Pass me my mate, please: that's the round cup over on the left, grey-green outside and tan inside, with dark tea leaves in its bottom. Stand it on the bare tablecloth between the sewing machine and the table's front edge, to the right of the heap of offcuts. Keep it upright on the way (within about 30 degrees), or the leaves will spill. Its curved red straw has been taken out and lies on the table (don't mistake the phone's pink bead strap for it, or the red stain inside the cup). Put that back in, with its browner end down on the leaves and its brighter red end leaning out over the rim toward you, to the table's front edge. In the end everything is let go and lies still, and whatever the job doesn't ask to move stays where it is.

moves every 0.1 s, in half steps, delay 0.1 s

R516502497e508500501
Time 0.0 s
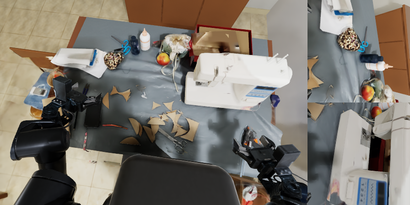C574 R595657261492557582600502509107e568630142 L435658314531558575592502460107e419650200

R555504485496498498500e526500504
R606498470494498499500e547498508
R645476462e561496512
R657452459502504496500e563494512
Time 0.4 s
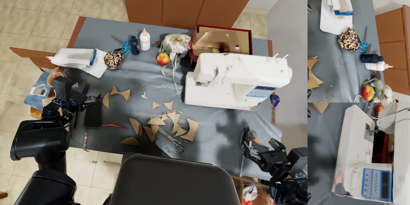C574 R611657256489559580599503512107e574630143 L435658314531558575592502460107e419650200

R637438463506506497500e553494511
R592448473506506497500e535496509
R543474490e516498504
R510492499
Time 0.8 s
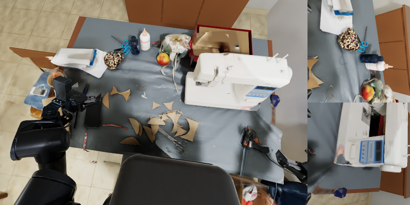C574 R629648251492557581600502509107e581629145 L435658314531558575592502460107e419650200

hold
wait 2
L502502496492494501500
L503506492484488501500
L509500491480482504500
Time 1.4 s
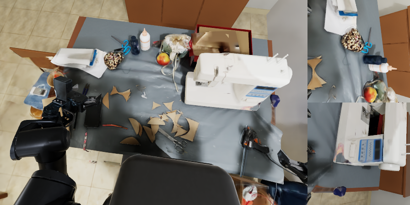C574 R630648251492557582600502509107e581629145 L435659312528562573593501464107e419650201

L509508487490482501500
L509492491486486499500
L508498495484492500500e380444545
L489500493472482507494e373442576
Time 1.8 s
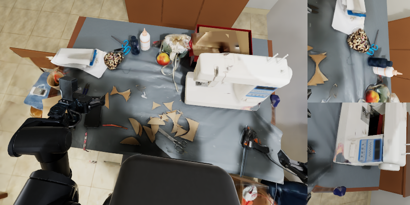C574 R630647251492557582600501509107e581629145 L438661310523566571596498471107e419651206

L492502483462472506494e361424581
L493496471454464506492e349404578
L488496457446454505495e345388577
L480510440432446506495e357382578
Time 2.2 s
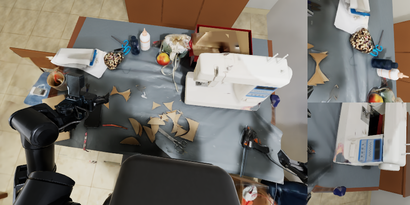C574 R630647251492557582600501509107e581629145 L442662312519570569597499475100e407645212

L471528426423440509500e375386578
L466542421421436509495e402400569
L468550421425440511500e417402560
L480548434444448505495e443426533
